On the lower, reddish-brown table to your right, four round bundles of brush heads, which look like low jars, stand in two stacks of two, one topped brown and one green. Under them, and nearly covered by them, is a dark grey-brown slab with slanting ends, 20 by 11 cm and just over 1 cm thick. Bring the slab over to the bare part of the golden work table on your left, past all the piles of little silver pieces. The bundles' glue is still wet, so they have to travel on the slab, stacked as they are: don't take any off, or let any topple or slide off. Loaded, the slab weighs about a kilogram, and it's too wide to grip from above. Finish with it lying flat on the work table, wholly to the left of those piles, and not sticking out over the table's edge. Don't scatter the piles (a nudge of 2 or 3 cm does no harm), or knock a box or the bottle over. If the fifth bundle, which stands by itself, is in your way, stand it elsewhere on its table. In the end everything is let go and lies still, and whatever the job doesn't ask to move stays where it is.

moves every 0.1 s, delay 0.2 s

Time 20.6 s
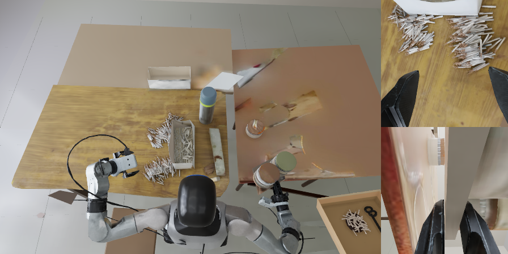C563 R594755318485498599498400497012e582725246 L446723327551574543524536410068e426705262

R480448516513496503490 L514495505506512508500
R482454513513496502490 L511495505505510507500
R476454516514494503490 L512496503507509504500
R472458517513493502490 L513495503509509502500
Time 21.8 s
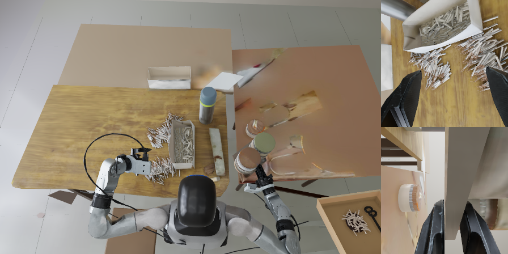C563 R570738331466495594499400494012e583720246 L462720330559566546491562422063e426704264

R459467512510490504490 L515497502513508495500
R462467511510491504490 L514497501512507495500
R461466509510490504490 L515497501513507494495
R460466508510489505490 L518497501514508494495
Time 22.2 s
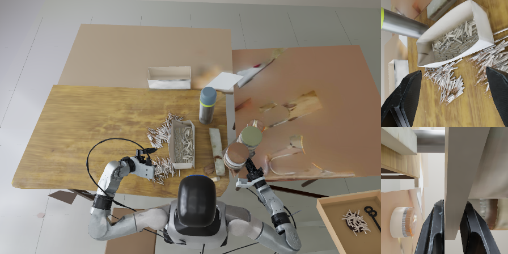C563 R558734336457495590499400494012e585721252 L468719330568556548488573433063e426705263

R466467506510490505490 L514498501512507495500
R466466501510487505490 L515498501513507495500
R467464499509485505490 L519497501515509494500
R465459495509481505490 L523496501517511493500
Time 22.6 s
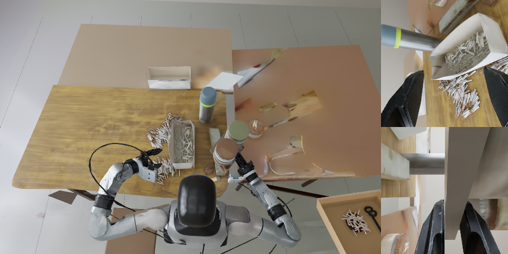C563 R546731339447494585500400493012e587722259 L473718330575543550488583446059e426706263

R466456490508479507490 L524497500517511493500
R469456488508478507490 L523497501518511493500
R472456489507478508490 L522497501518510493500
R475456490507480509490 L520498500516510493494
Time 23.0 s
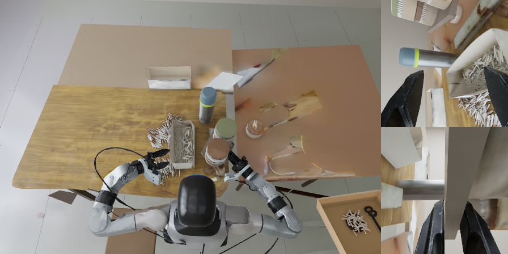C563 R536725339431496572501400494012e589718265 L481716330584527547490593466059e425707267

R478461490506482509490 L516498501514508494494
R482465491505485509490 L513499501511507495500
R489471494505491508490 L507499501507503497500
R492472495505493509490 L505498501506502497500
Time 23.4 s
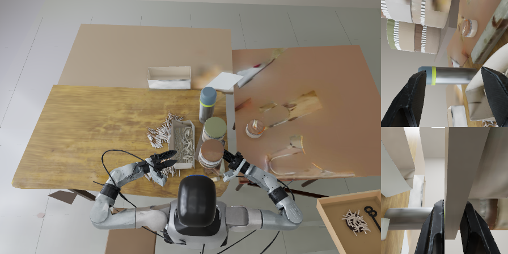C563 R527718336416495555503400494012e589715272 L489715330591511540494599485054e425706273

R492471496506493509490e499506510 L505497501506502497500
R491467496507492509490 L507497501506503497500
R492467495506492510490 L506498501505503498500
R493471495505494509490 L504498502504502498500
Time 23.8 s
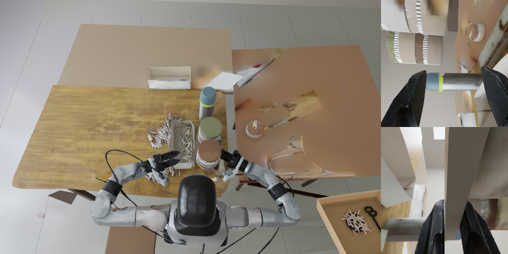C563 R524716335412496548503400496012e589715275 L491715329593506536497600493054e426705276

R495472496505495510490 L502498502503501498500
R495470497506495511490 L502497502503501498500
R494468496507495511490 L503497502504501498500
R494469496507495510490 L503497502504501498500
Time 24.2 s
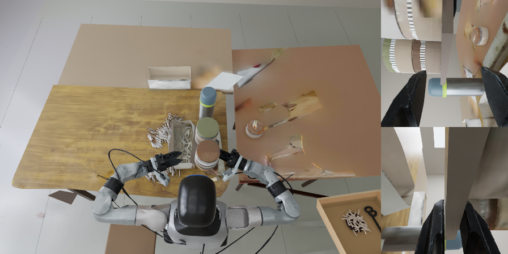C563 R522715335410497543502400497012e589716278 L493715329594503533498600497054e426705278

R496471496506496510490 L501497502
R497472497506497510490 L500497502
R498472498506498510490 L499497502
R498472498507498510490 L499498501
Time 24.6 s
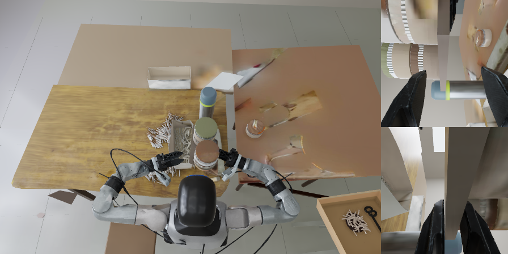C563 R521714334408497540503400497012e588716279 L494715329595500531500600500054e426704279

R498471498507498511490 L499498501
R499471498507498511490 L499498502
R499472497507498510490 L499497502
R498472497507498510490 L499497501
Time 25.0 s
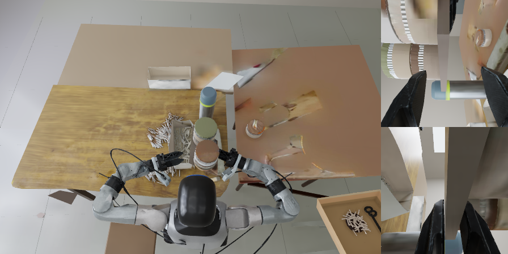C563 R521714334408497540503400498012e588716279 L494715329595500531499600500054e426704279

R498471497507498510490 L499497501
R498471497507498510490 L499497502
R498472497507498510490 L500497501
R498472497507498510490 L499497501
R498471497507498510490 L499497501
R500500500500500500490 L500500500500500500500
hold
R499496500
R498479500506499507490
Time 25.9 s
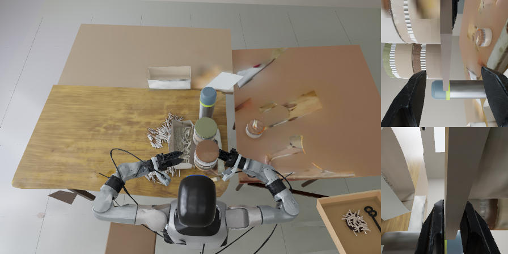C563 R521717334409501541499400501012e588716279 L494715329595501531499600501054e426704279

R497470499508498510490
R497471499508498510490
R496471499508498510490
R496471499508498510490
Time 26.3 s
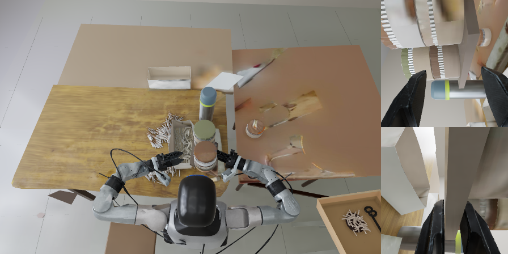C563 R522721335409507542494400505012e589716279 L494715329595501531499600501054e426704279

R496471499508498510490
R496471499508498510490 L501500501
R496471499508498510490 L503502501
R496471499508498510490 L507505503498499498500
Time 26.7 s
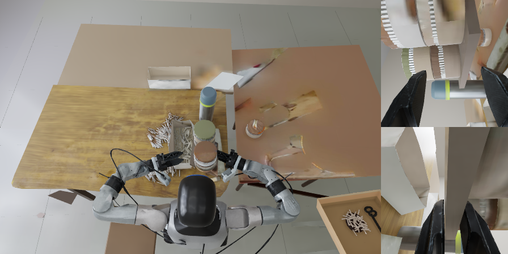C563 R522721335409507542494400505012e589716279 L494715329595501531499600501054e426704280

R497475499506499509490 L509507504498499497500
R499484499504499506490 L513510505497498497500
R499492499502500503490 L514510506497498498500
R499496499 L516509507498498498500
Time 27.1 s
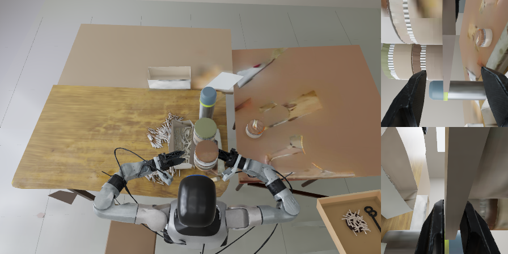C563 R521716335409499540501400499012e588716279 L496716331594499533502600499054e427703282

R500496500 L517506508498498498500
R500497500 L516503508
R499497498 L517502504
R496496493501497501490 L517501500500503500500
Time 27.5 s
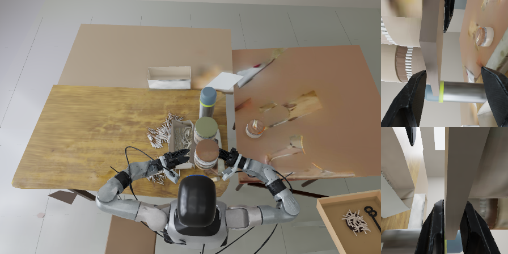C563 R522715336410498543502400499012e589716279 L501719334593497537504600496054e429702287

R494496490501495501490 L515501495500505501500
R492496487501493501490 L516501492500506501500
R491495486501492501490 L517500490500507501500
R490495485501492501490 L518500491500507501500
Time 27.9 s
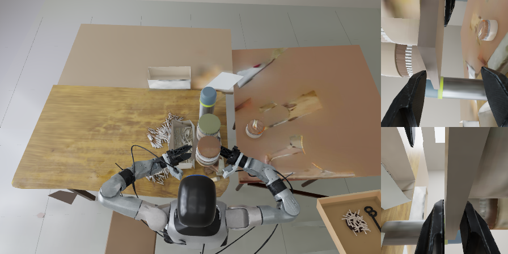C563 R524715338412498547502400499012e589716279 L503719338591497541505600496054e431701290

R489495483501492501490 L519500489500508501500
R488495482502491501490 L519500487500508501500
R487495481502490501490 L519500486500509502500
R486495480502490501490 L520499485500510501500
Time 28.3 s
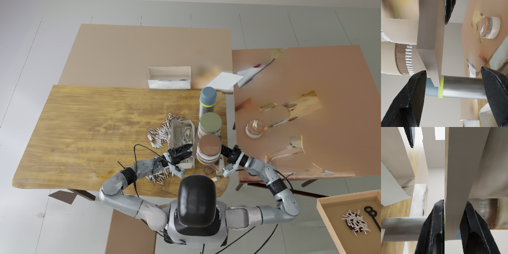C563 R525715340413498549502400500012e589716279 L504719340590496543506600496054e432701292

R486495479502489501490 L520499484500510501500
R485495478502489501490 L519500483500511502500
R485495477502488501490 L518500481500511502500
R485495477502488501490 L518499481500511502500
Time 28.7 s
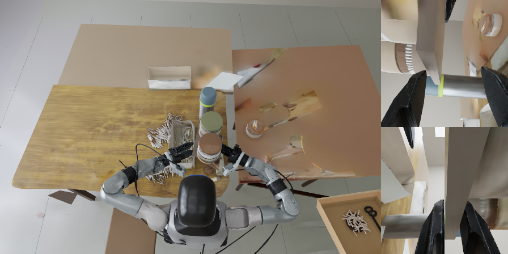C563 R526715341414498551502400500012e589716279 L505719341589496545506600496054e432701293

R485495477502488501490 L518499481500511502500
R485495477502488501490 L518499481500511501500
R485495476502488501490 L518499481500511501500
R484495476502488501490 L518499480500511501500
R484495476502488501490 L518500481500511502500
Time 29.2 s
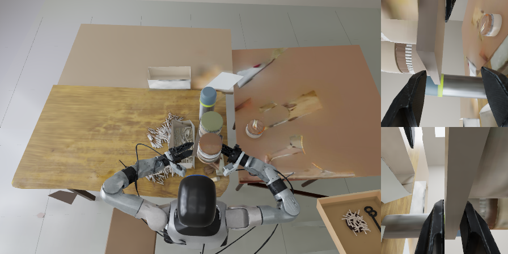C563 R526716341414498551502400500012e589716279 L505719341589496545506600496054e432701293

R484495477502488501490 L518500481500511502500
R484495477502488501490 L518499481500511502500
R484495477502488501490 L517499481500511501500
R484495476502488500490 L517499480500511501500
R484495476502488500490 L500500500500500500500
R484495476502488501490
R485495477502488501490
R490495484502492501490 L505499496
R492495488502494501490 L506498490501506501500
R495496494502497500490 L505498491501505501500
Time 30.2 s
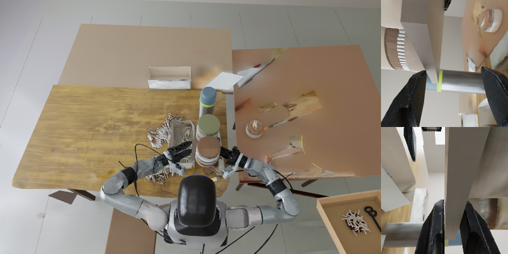C563 R523715337410498544502400500012e589716279 L503720343588496548507600495054e432701292

R495496493502496501490 L505498490501505501500
R496497494502497501490 L506499493502504501500
R496497494501497501490 L506499493501504501500
R496497494501497500490 L506499493501504501500
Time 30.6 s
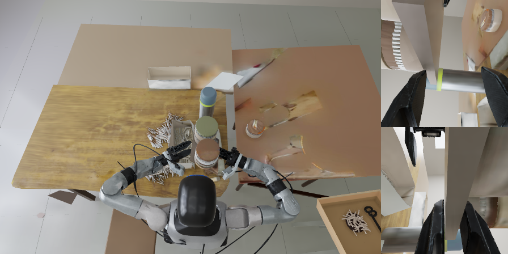C563 R522715336410498543502400499012e589716279 L503720342588497548507600495054e432701292

R496497494501497501490 L507499493501504500500
R496497494501497501490 L506497491502506501500
R496497494501497501490 L505495490502507501500
R496497494501497501490 L503491486503509503500
R497497495 L502487483504511504500
R497498497 L505484479505514504500
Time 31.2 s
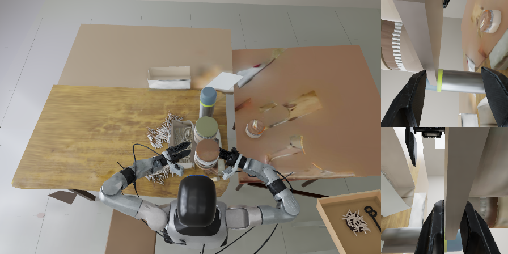C563 R522715336409497542502400499012e588716279 L502720342589497546506600495053e431701291

R499500499 L507483476505516504500
L513485477504515504500
R500503501 L517487477504515503500
R501502503 L515494492503507502500
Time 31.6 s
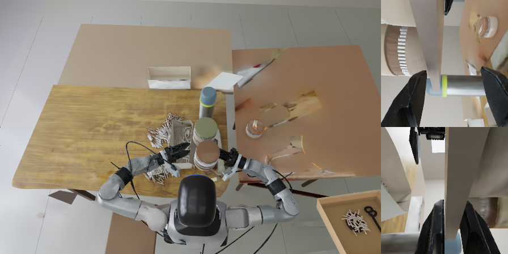C563 R521714334408495539504400497012e588716279 L502715337593500536501600498053e430701289

R502501504 L511496500502502501500
R502500503 L510497502
R502501503 L508497502
R502500503 L508497502
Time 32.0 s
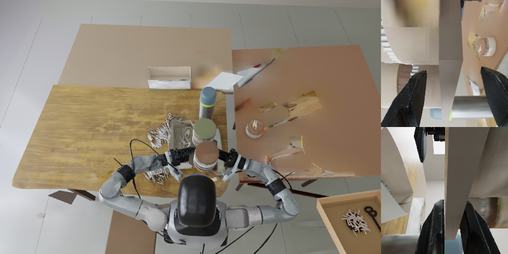C563 R520714334408496539503400498012e588716279 L508714333597502526498600500053e432700291

R502501503 L507497503
R502501504 L506497502
R502501503 L505497502
R502501503 L504497502
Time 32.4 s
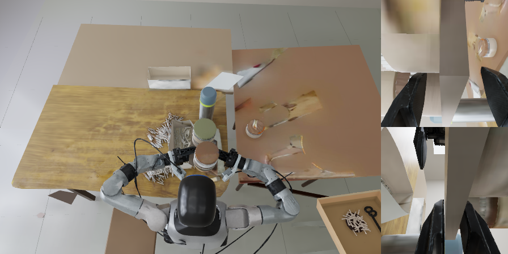C563 R520714334408496539503400498012e588716279 L510714333597502526498600500053e433699292

R502500504 L503497501
R502500503 L502497501
R502501503 L501497500
R502501504 L501498500
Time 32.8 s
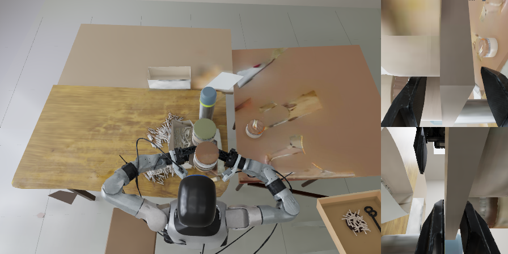C563 R520714334408496539503400498012e588716279 L511714334596502526498600500053e434699293

R502501504 L500498500
R502501504 L500497500
R502501504 L500498500
R502501504 L500498500
R502501504 L500498500
R502501503 L500498500
R502500503 L500498500
R502500502
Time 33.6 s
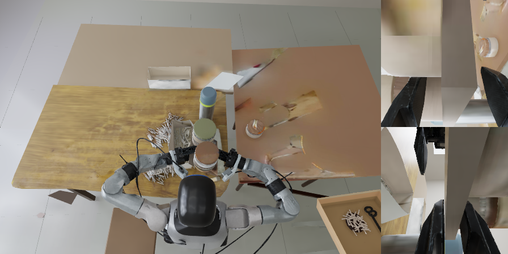C563 R520714334408496539503400498012e588716280 L512713334596502527498600500053e434699294

hold
hold
hold
hold
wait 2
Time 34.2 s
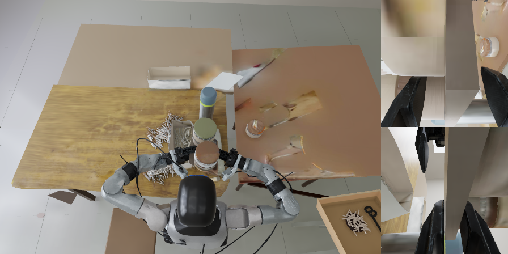C563 R521714334408496540503400498012e588716279 L512713334596502526498600501053e434699294

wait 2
L499500500
L498500500
L496500500500498500488
L495500500500497500488
L494500501500496500482
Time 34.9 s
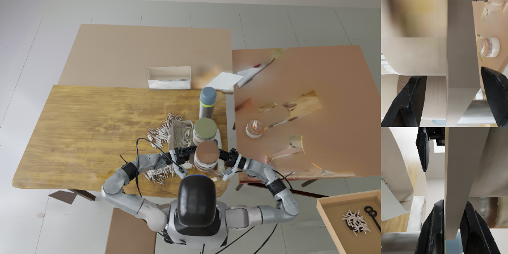C563 R521714334408497540503400498012e588716279 L511713334597501526498600501051e433699293

L495500501500496501488
L496500501499497501485
L498500501499498500491
L499500501499498500487
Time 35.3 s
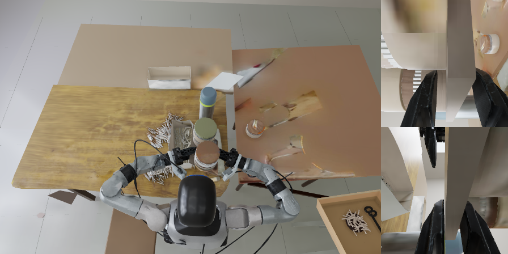C563 R521714334408497540503400498012e588716279 L510713334596502529498600501029e432699292

L499499501500499500491
L499500500500499500495
hold
hold
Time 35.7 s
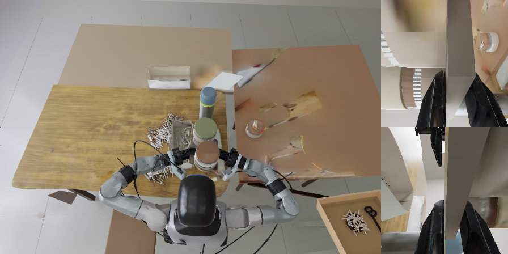C563 R521714334408497540503400498012e588716279 L509713334595502531498600501014e432700291

hold
L500499501500500499493
R500501500 L500499501500500499493
R500503500500500498490 L500496501501500498488
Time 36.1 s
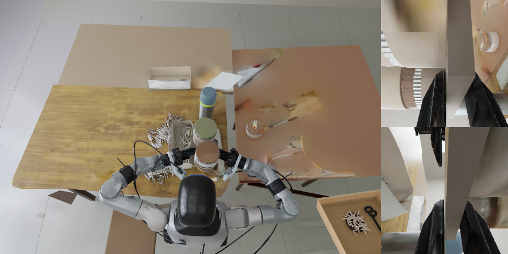C563 R521714334408497540503400498012e588716279 L509713334595502531498600501013e432700291

R500505500499500497490 L499493502502499497488
R501510500498501495490 L498488502503499494488
R501515500497501493490 L499483502504499492490
R502519500497501491490 L498479501505499490490
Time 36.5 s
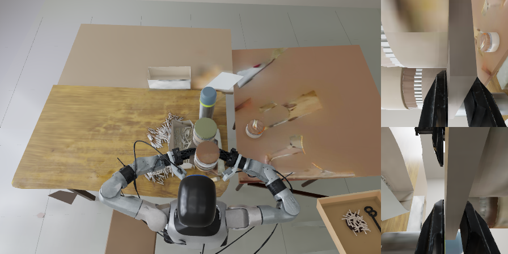C563 R521714334408497540502400498012e589716279 L509713334595501531498600501012e432700291

R502522501496501490490 L498474502507499489490
R503523501495501489514 L497473502507499488490
R503525501495501489512 L497472502507499487490
R505525500495501489534 L496473501507498487490
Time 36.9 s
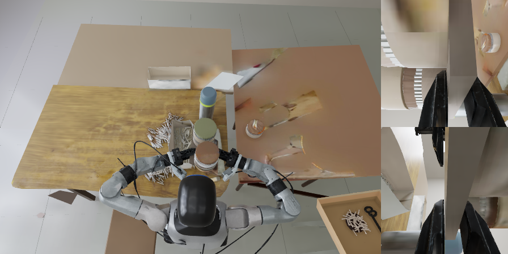C563 R521714334408498540501400498013e589714279 L509713334595500531500600502012e432700291

R506525498495501490525 L496475500507498488490
R511525496495501490516 L491477498507497489490
R514524495496500490500 L487479495506496490490
R518523492496499489500 L475481496506492491490
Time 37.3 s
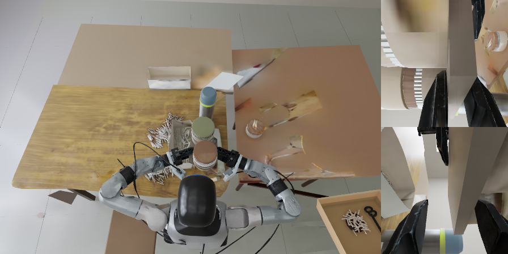C563 R522714334409499541501400498047e589713278 L508711334594495532504600503012e431700290

R521523491497499489500 L468484497505489492490
R521523491496500489500 L462487501505487493490
R519521492497501490500 L461488503504486493490
R515520494497501490500e501502491 L467488503505489494490
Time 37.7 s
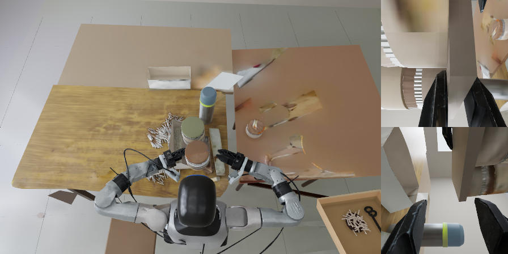C563 R528715331409500541500400500049e589709274 L499710334590491543507600506012e427703282

R513520497498501491500e502508492 L466487504505489494490
R512521499497502491500 L464487506505488494490
R513527500495504490500 L461487507505487493490
R512528501495505490500 L458486510506486493490e501500484
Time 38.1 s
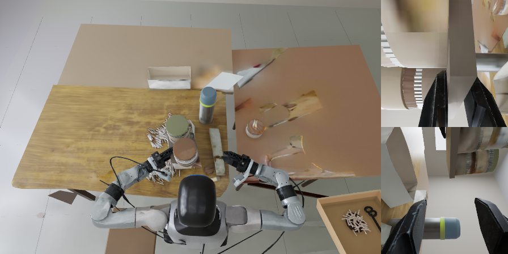C563 R532715329409498542501400498049e589709271 L487712336583491556506600507012e425706272

R512527502495506491500 L458486509507486494490e502499486
R511527503495507491500 L460483508508487495490
R512528503495507491500 L460477506511486494490
R511528503495507491500 L459479505510486493490
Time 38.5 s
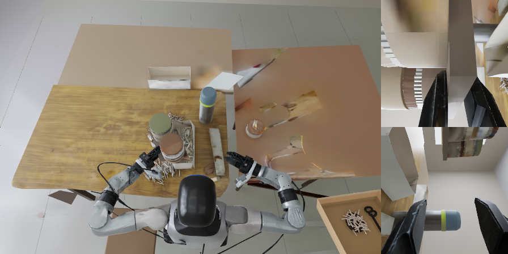C563 R536716330412498547501400497049e589711268 L472715340571494570504600505012e425707266

R510528502494506491500 L461483504509486494490
R510528502494506491500 L461486500508485494490
R510528502494506491500 L460488496509484495490
R509529502494506491500 L463487495509486495490
